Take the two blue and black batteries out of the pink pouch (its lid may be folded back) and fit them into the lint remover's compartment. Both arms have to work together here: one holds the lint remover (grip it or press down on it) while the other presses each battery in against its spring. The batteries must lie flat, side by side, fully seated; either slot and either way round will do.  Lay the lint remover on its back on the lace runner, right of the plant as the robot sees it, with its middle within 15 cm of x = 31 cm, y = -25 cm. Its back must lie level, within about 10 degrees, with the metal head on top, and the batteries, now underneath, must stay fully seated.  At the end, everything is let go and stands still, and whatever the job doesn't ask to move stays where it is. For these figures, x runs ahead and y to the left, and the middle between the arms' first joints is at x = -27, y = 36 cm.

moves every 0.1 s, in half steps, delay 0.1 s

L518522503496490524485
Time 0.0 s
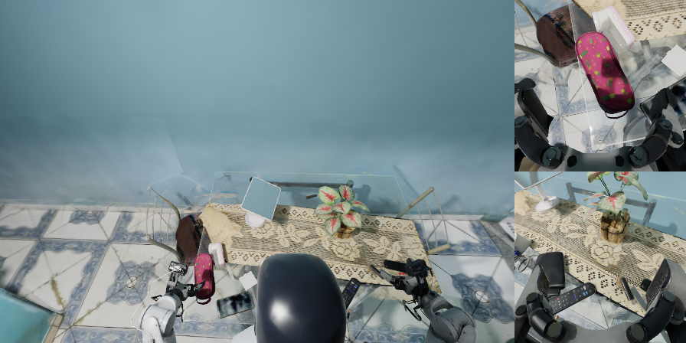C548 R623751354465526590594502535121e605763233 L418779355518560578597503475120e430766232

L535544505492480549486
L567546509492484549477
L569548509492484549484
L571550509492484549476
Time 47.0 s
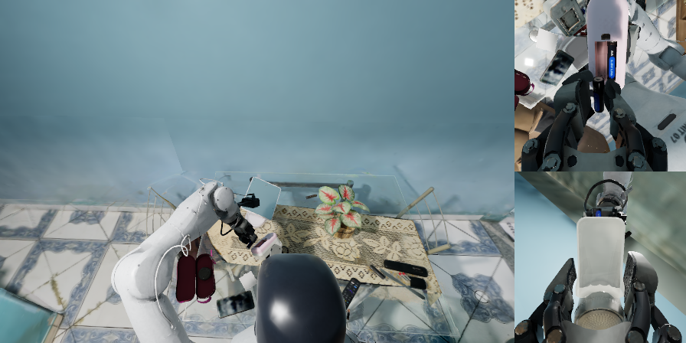C548 R499736362440421510570441459058e566776284 L488728367544589486576455452012e426652307

hold
hold
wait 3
L511510517508492499490
L524516532516482499490
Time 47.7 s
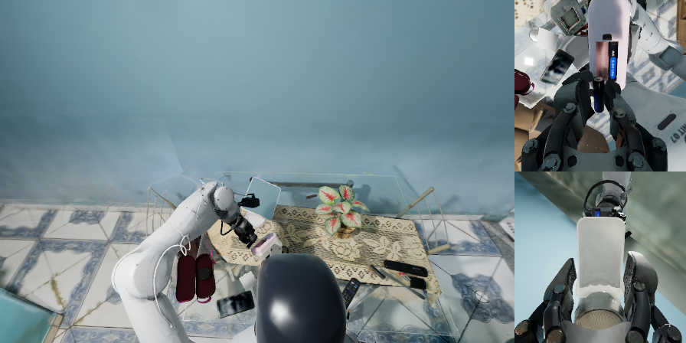C548 R499736362440421510570441459058e566776284 L488728369544589488576455453012e425653308

L528518528516482501490
L526514522512486503490
L519512517510490501490
L513506507506496500490
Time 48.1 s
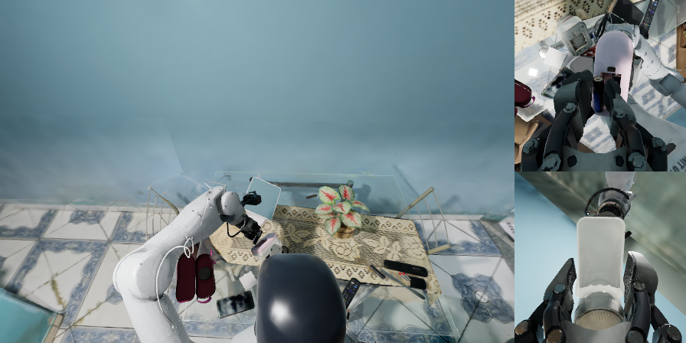C548 R499736362440421510570441459058e566776284 L493731375545589503582460459012e427651307

L508508495502498502490
L510510493502496502490
L509512489e492502497
L505506492e490504499
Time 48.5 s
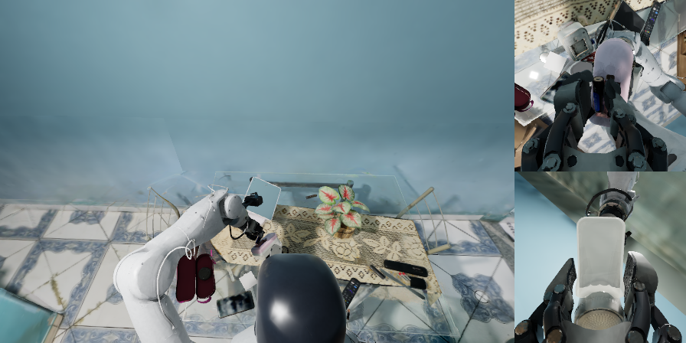C548 R499736362440421510570441459058e566776284 L495733375544589506583462460012e427651307

L503506492
L503508492
L503508490
L503508490502500500490
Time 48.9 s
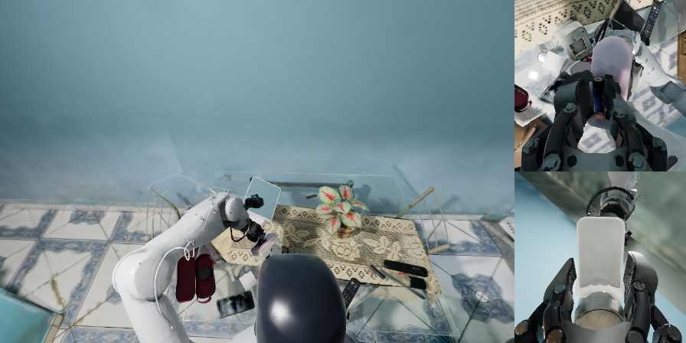C548 R499736362440421510570441459058e566776284 L495734374544589506583461460012e426651307

L501506492
L500502494
hold
hold
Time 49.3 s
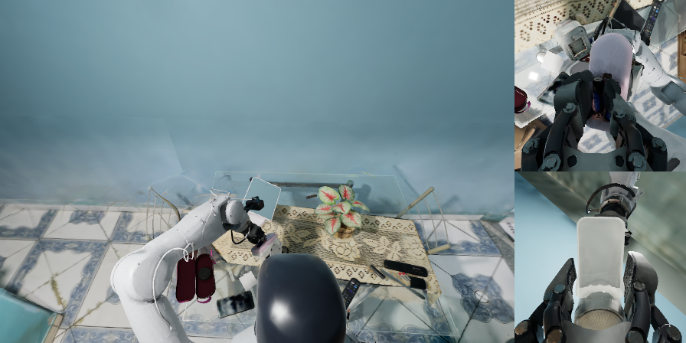C548 R499736362440421511570441459058e566776284 L496735373545589507583461460012e425651306

hold
L498500496496504502490
L495500492492506503490
L498500494494506502490
L497500492496504502490
L497500492496504502490
